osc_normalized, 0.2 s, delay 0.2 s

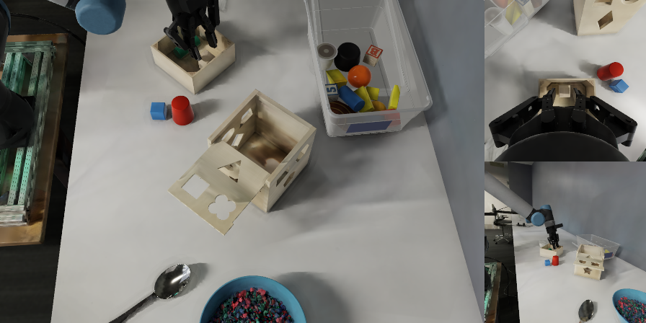R 495 68 72, 23 -25 -94, -73 -68 0, 40. Camera 542 -604 841, 2 45 -89, 100 -6 -1

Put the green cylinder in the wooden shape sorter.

[-0.001, 0.001, 0.034, 0.000, 0.000, 0.000, 0.06]
